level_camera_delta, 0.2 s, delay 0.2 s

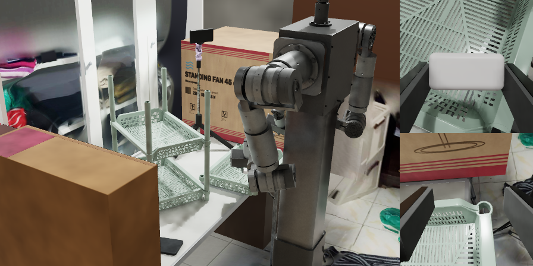R 401 931 2174, 25 66 71, 85 20 -48, 45. L 210 987 1915, 7 79 61, 99 1 -12, 43. Camera 1097, 0 39 92, 100 0 0

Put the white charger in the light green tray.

R500500500 L501521512500500500494
